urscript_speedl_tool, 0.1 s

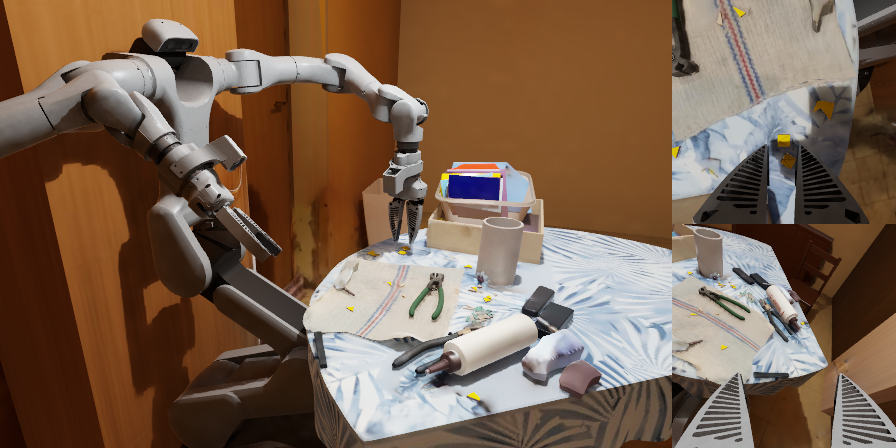R -117 319 729, 71 65 -26, -2 -34 -94, 119. L 188 462 1160, 2 100 0, -82 2 58, 37. Camera 510, 0 34 94, 100 0 0

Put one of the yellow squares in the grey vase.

speedl(in_tool([0.000, 0.000, 0.000, 0.00, 0.00, 0.00]), a=5) # right
rq_move(3) # right
speedl(in_tool([0.008, 0.044, 0.070, -0.16, 0.03, 0.04]), a=5) # left
rq_move(174) # left
